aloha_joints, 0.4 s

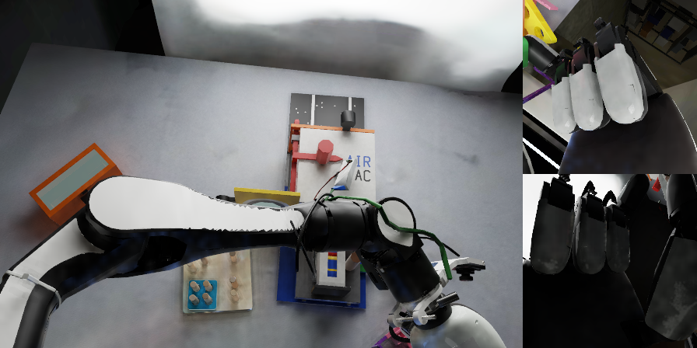R joints -42 -17 57 -37 40 -11, 398 -306 245, -9 66 -74, -92 -35 -19, 18, tips 46 93 67, 49 49 71, 28 75 5, 41 72 -10, 52 72 -28. L joints 21 -117 93 111 -60 10, 243 -215 58, -29 7 -96, -69 -70 15, 6, tips 36 -87 69, 37 -54 71, 22 -73 10, 36 -72 -4, 50 -71 -18. Camera 163 20 731, 40 9 -91, 21 -98 0
[0.372, -2.035, 1.621, 1.938, -1.045, 0.172, 0.06, 0.036, -0.087, 0.069, 0.037, -0.054, 0.071, 0.022, -0.073, 0.010, 0.036, -0.072, -0.004, 0.050, -0.071, -0.018, -0.730, -0.304, 0.987, -0.653, 0.703, -0.193, 0.19, 0.046, 0.093, 0.067, 0.049, 0.049, 0.071, 0.028, 0.075, 0.005, 0.041, 0.072, -0.010, 0.052, 0.072, -0.028]

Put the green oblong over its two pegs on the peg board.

[0.297, -1.986, 1.536, 1.951, -1.030, 0.088, 0.00, 0.036, -0.087, 0.069, 0.037, -0.054, 0.071, 0.022, -0.073, 0.010, 0.036, -0.072, -0.004, 0.050, -0.071, -0.018, -0.730, -0.304, 0.987, -0.653, 0.703, -0.193, 0.25, 0.046, 0.093, 0.066, 0.049, 0.050, 0.071, 0.028, 0.075, 0.005, 0.041, 0.072, -0.010, 0.052, 0.072, -0.028]
